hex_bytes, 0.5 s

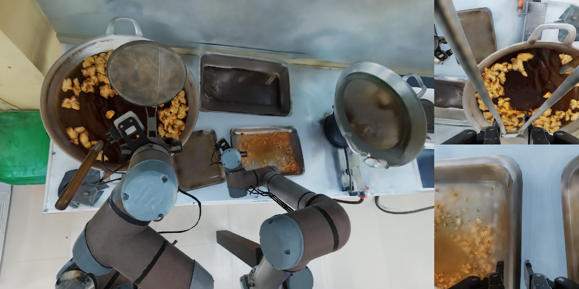R 355 1140 234, 32 92 25, -93 35 -9, 28. L -26 619 156, -4 88 47, -99 2 -13, 29. Camera 1183, 22 95 23, 97 -23 0

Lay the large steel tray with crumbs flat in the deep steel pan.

803802865800800800AFF800800800800800800FFF
